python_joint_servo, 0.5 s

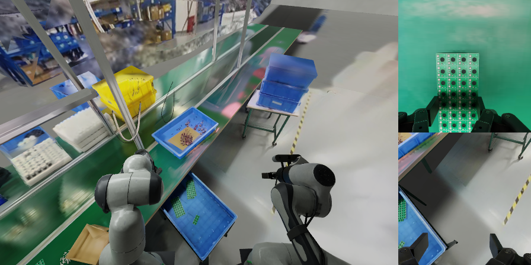R joints -5 -64 -7 -162 -2 125 -9, 347 -361 551, 46 0 -89, 0 -100 0, 88. L joints -22 22 28 -134 -16 154 143, 512 382 204, 0 4 -100, -83 56 3, 58. Camera -50 46 1326, 68 -2 -73, -3 -100 1
right.servo_j([-0.086, -1.112, -0.125, -2.823, -0.038, 2.177, -0.154])
right.gripper.move(0.088)
left.servo_j([-0.385, 0.386, 0.496, -2.340, -0.285, 2.680, 2.499])
left.gripper.move(0.058)

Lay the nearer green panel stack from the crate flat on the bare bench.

left.servo_j([-0.275, 0.476, 0.379, -2.275, -0.387, 2.698, 2.597])
left.gripper.move(0.044)
